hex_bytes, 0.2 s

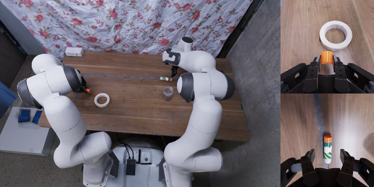R 254 1017 782, -10 99 2, -15 0 -99, 54. L -387 1036 637, 58 81 -9, -16 0 -99, 24. Camera 1124, 0 86 50, 100 -1 0

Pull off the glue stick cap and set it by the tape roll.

8088027E58008008005E362E8C77F8800800800FF5
